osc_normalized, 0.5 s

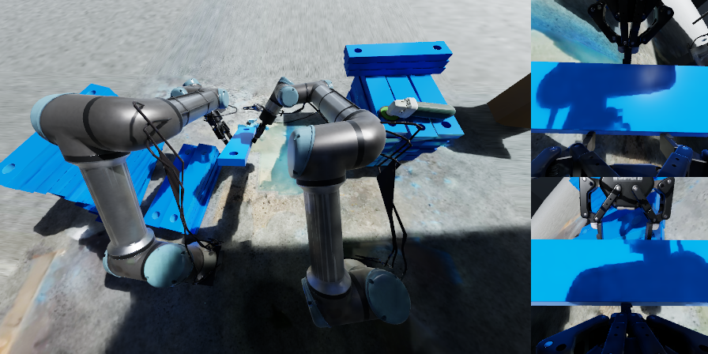R 598 151 230, -53 49 -69, 82 8 -57, 0. L 583 284 226, -47 -51 -72, -81 -8 58, 88. Camera 73 -3 940, 41 9 -91, 11 -99 -5

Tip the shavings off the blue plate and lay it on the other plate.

[-0.124, 0.134, -0.012, -0.010, -0.112, -0.030, 1.00, -0.105, 0.140, -0.025, -0.006, -0.110, -0.040, -1.00]
